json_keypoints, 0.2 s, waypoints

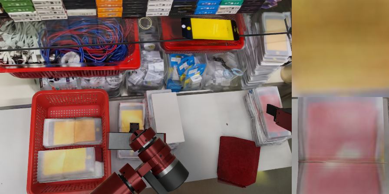R 502 -315 128, 52 0 -85, 0 -100 0, 78. L 458 144 26, 10 -1 -99, -12 -99 0, 73. Camera 367 208 781, 29 -15 -94, -12 -99 12
{"right": {"points": [440.0, -315.3, 230.6, 502.2, -266.1, 128.1, 502.4, -364.1, 128.0]}, "left": {"points": [445.9, 144.9, 145.1, 452.6, 97.7, 25.5, 463.5, 190.1, 25.9]}}

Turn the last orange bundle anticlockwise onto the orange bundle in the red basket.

{"right": {"points": [440.1, -315.6, 230.9, 503.0, -266.4, 128.8, 501.8, -364.4, 127.8]}, "left": {"points": [445.6, 144.0, 155.1, 454.7, 116.9, 35.6, 460.6, 168.9, 35.7]}}
